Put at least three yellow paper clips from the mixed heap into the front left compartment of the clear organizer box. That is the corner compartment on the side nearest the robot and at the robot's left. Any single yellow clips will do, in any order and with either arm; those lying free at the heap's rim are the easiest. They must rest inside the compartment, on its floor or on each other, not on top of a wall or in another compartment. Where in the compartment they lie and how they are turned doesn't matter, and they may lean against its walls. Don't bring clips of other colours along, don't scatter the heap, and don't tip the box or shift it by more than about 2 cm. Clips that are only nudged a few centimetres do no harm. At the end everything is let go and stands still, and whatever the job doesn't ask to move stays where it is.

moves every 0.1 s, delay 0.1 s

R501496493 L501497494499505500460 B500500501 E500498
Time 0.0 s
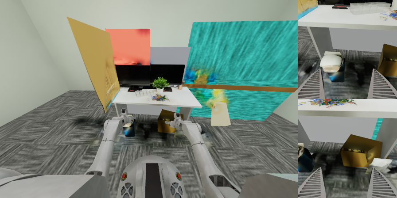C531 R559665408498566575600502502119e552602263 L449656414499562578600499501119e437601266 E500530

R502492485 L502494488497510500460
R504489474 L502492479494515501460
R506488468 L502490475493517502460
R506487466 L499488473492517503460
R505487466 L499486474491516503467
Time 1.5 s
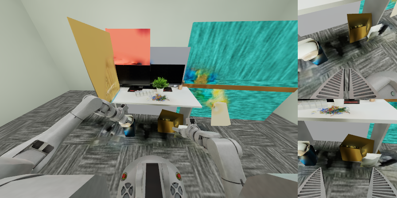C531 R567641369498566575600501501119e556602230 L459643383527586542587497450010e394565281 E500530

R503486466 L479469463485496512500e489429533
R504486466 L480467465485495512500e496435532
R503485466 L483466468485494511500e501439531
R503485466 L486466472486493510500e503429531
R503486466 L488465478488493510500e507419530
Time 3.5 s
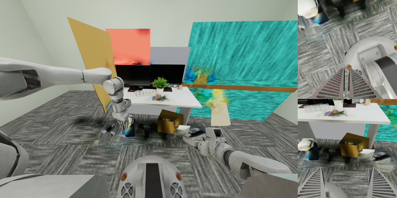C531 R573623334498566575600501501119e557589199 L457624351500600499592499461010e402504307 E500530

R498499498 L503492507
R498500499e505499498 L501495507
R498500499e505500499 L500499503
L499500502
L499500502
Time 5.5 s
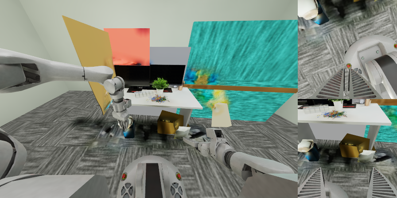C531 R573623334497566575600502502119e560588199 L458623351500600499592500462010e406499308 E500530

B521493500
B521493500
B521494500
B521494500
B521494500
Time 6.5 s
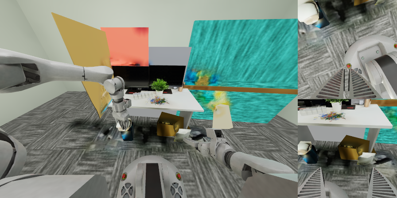C531 R571623333498566575600502501119e555589198 L455623351500600499592500461010e403500308 E500530

B521494500
B521494500
B521494500
B521493500
B521493500
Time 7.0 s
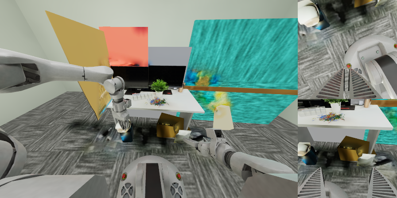C532 R573625333498566575600502501119e558591197 L457625351500600499592500461010e405502308 E500530

B521493500
B521493500
B521494500
B521494500
B521494500
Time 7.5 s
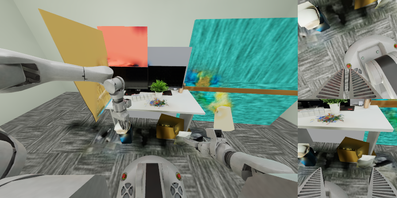C532 R573627333497566575600502503119e560593197 L457628349500600499592500462010e405504305 E500530

B521493500
B521493500
B521493500
B521493500
B521493500
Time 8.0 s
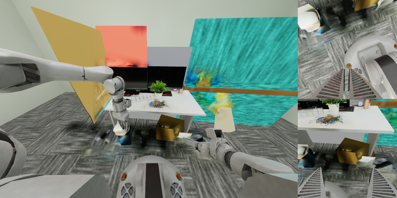C532 R577623337497566575600502502119e563589201 L462624354500600499592500462010e410500310 E500530

B521493500
B521494500
B521494500
B521494500
B521494500
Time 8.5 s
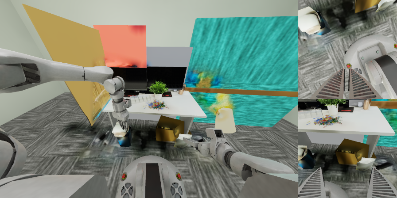C531 R575625335499566575600502501119e559590200 L460625354500600499592500460011e407501311 E500530

B521493500
B522493500
B522493500
B522493500
B521493500
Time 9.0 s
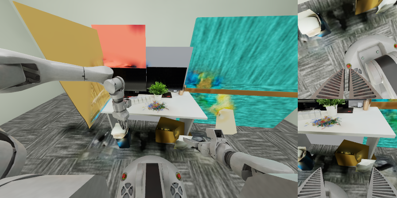C531 R572624333498566575600502501119e557590198 L457625351500600499592500461011e405501308 E500530

B521493500
B521494500
B521494500
B521494500
B521493500
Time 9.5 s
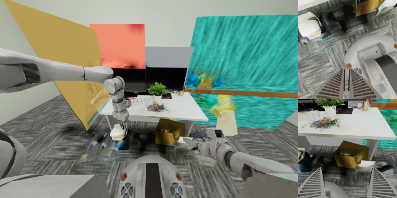C532 R572629331498566575600502502119e558594195 L456629348500600499592500461011e404505305 E500530

B521493500
B521493500
B521493500
B521493500
B521494500
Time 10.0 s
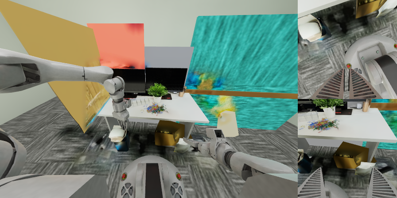C531 R572625334498566575600502501119e556591199 L457626353500600499592500460011e404502310 E500530

B521494500
B521494500
B521493500
B521493500
B521493500
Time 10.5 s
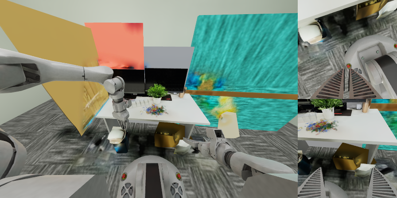C532 R571627333498566575600502501119e555593198 L456628352500600499592500460011e403504309 E500530

B521493500
B521493500
B521494500
B521494500
B521494500
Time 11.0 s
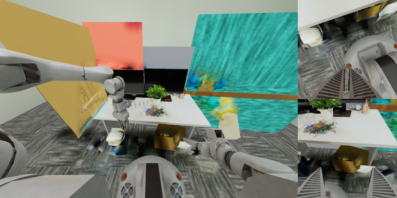C532 R574627333498566575600502502119e560592198 L459627350500600499592500461011e407503307 E500530

B521493500
B521493500
B521493500
B521493500
B521493500
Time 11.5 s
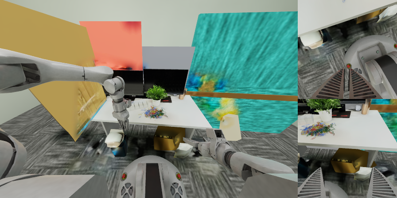C532 R573627332499566575600502500119e556593197 L458627352500600499592500460011e405504309 E500530

B521494500
B521494500
B521494500
B521493500
B521493500
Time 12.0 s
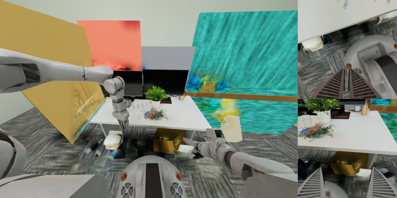C532 R575628330498566575600502501119e560594195 L459629348500600499592500461011e407505305 E500530

B521493500
B522493500
B522493500
B522494500
B521494500
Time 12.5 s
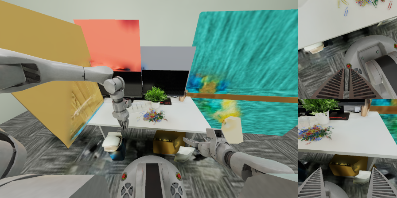C532 R576625334497566575600502503119e563591198 L460626350500600499593500462011e408502306 E500530

B521494500
B521493500
B521493500
B521493500
B521493500
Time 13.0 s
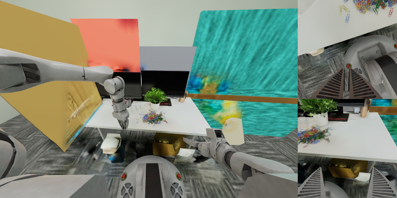C532 R571626332497566575600502502119e557591197 L455626349500600499592500461011e403502306 E500530

B521493500
B521493500
B521494500
B521494500
B521494500
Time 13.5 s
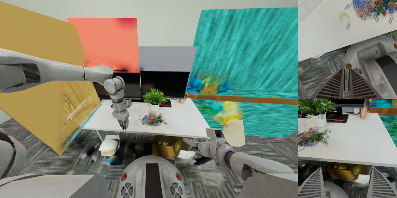C532 R573626332497566575600502502119e559592196 L458626349500600499592500461011e406503305 E500530

B521493500
B521493500
B521493500
B521493500
B521493500
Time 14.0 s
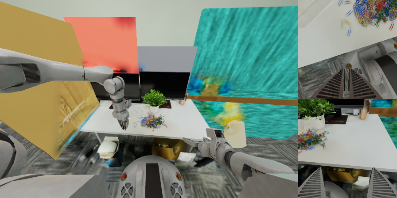C531 R576628331498566575600502501119e561593196 L460628349500600499592500461011e408504306 E500530

B521494500
B521494500
B521494500
B521493500
B521493500
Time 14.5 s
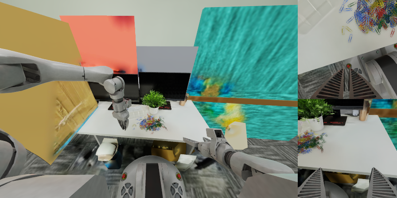C531 R573625332498566575600502501119e558591197 L457626350500600499592500461011e405502307 E500530

B521493500
B522493500
B522493500
B521494500
B521494500
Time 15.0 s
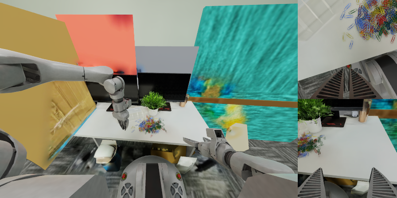C532 R574628332498566575600502502119e560593197 L459628350500600499592500461011e407504307 E500530

B521494500
B521493500
B521493500
B521493500
B521493500
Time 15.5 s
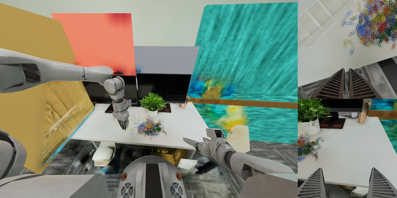C531 R572624329498566575600502502119e557589194 L456624347500600499592500461011e404500304 E500530

B521493500
B521493500
B521494500
B521494500
B521494500
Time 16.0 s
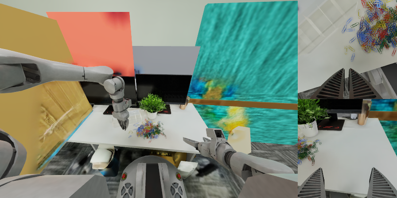C531 R572627332499566575600502500119e556593197 L457627351500600499592500460011e404503309 E500530

B521493500
B521493500
B522493500
B517495500
B512496500
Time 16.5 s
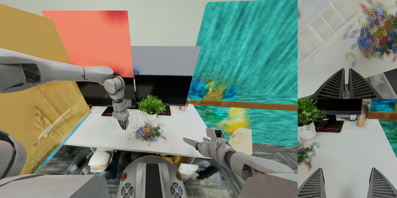C531 R572625333498566575600502501119e557590198 L457625352500600499592500460011e404501309 E500530

B507497500
hold
hold
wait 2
L501509500504500498500
L501518501509500496500
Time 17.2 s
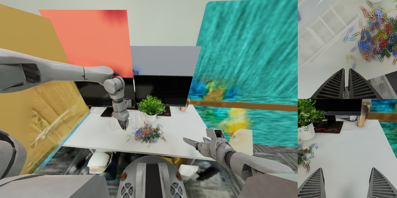C531 R572624330498566575600502502119e557589195 L456624348500600500592500461011e403501303 E500530

L501525497510499495500
L502525495509499495500e479512481
L502521496507499495500e484508484
L503512502507500496500
L501507501504499498500
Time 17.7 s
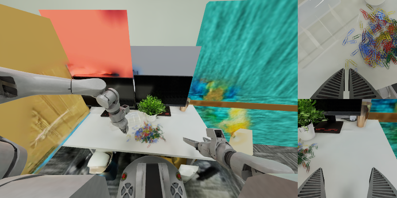C531 R572624330498566575600502502119e557589195 L457635348507598516592500461011e393507296 E500530

L501509497502499498500
L500509499503500499500
L500510497502500499500
L500509497502500499500
L500508498
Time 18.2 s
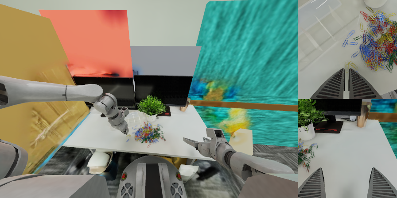C531 R571624330498566575600502502119e557589195 L457638348509597522592500461011e390510292 E500530

L501508498502500498500e499499498
L501507499e499498498
L502499505503500499500
L501499503
L500501501
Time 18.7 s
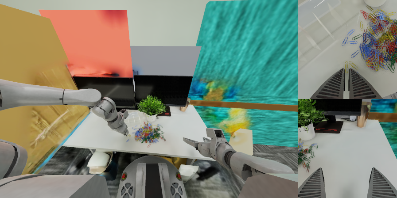C531 R571624330498566575600502502119e557589195 L457641348511596524592499461011e389510291 E500530

hold
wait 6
L501500502
L501501504
L502501505
L503501505
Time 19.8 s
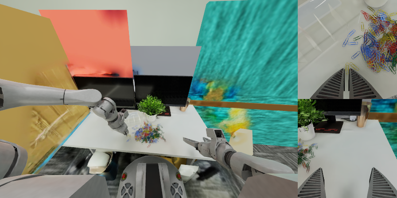C531 R571624330498566575600502502119e557589195 L457641349510596525592500461011e390510292 E500530

L504501505
L504501504
L504501503
L504501502
L503503500
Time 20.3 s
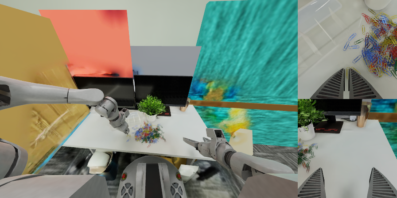C531 R571624330498566575600502502119e557589195 L457642352510596525592501461011e391510294 E500530

L503505498
L502506497
L501505498
L501505499e503498503
L501505499e503498504
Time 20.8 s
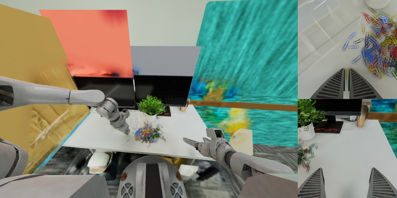C531 R572624330498566575600502502119e557589195 L458644351510596524592500461011e392511295 E500530

L501501503
L501501502
L501502501
L501502500
L500502499
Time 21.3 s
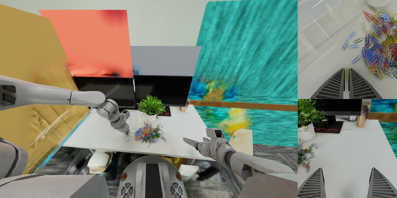C531 R572624330498566575600502502119e557589195 L458645352511596525592500461011e393511296 E500530

L500502499
L500503499
L501503499
L501502499
L500502499
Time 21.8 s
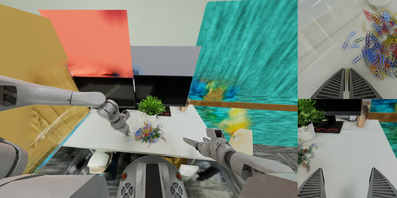C531 R572624330498566575600502502119e557589195 L458646352511596525592500461011e393511296 E500530

L500502499
L501503499
L500503500
L500502499
L500500500
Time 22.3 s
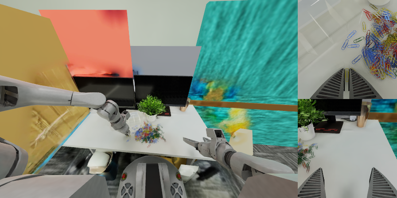C531 R571624330498566575600502502119e557589195 L458647352511596525592500461011e393511297 E500530

hold
L500499499
hold
L499498499
L499497498
L500497498
L500499498
L500501498
L500501497
L500501497
L499501498
L499501498
L500501498
L500500498
hold
hold
hold
hold
L500501499
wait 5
L500501500
L500502501
hold
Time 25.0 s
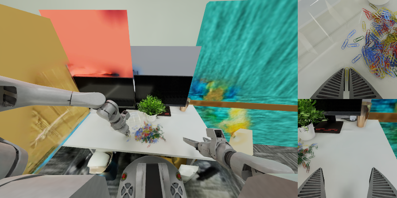C531 R572624330498566575600502502119e557589195 L458647351511596525592500461011e393511296 E500530

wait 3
L500500501500500500495
L500500501500500500495
L500500501500500500495
hold
hold
